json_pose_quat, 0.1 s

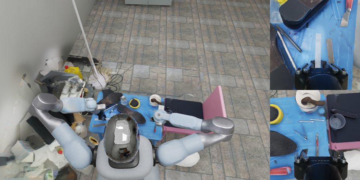R 323 -241 96, 23 -6 -97, -22 -98 1, 70. L 386 197 13, 1 -24 -97, -100 -3 0, 22. Camera -138 -39 1348, 52 -2 -85, -2 -100 1
{"right": {"position": [0.323, -0.241, 0.096], "rotation": [0.017, 0.986, -0.110, 0.121], "gripper": 0.070}, "left": {"position": [0.386, 0.197, 0.013], "rotation": [0.084, 0.712, -0.691, 0.086], "gripper": 0.022}}

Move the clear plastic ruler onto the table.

{"left": {"position": [0.388, 0.195, 0.013], "rotation": [0.084, 0.710, -0.694, 0.086], "gripper": 0.036}}
